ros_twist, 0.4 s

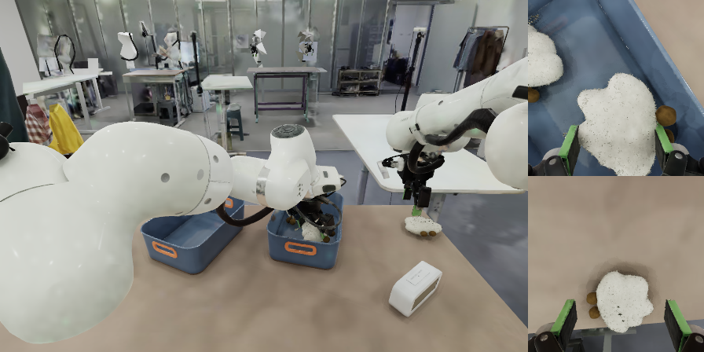R 683 -485 84, 1 -1 -100, 99 -11 1, 82. L 587 -172 69, 27 -26 -93, -71 -71 -1, 70. Camera -89 -43 568, 90 1 -44, 1 -100 -1

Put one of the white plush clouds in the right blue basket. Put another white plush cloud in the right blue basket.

right_twist: {linear: {x: -0.004, y: -0.058, z: -0.009}, angular: {x: -0.01, y: 0.02, z: 0.18}}
right_gripper: {position: 0.082}
left_twist: {linear: {x: 0.001, y: 0.000, z: -0.063}, angular: {x: -0.01, y: 0.00, z: 0.01}}
left_gripper: {position: 0.082}
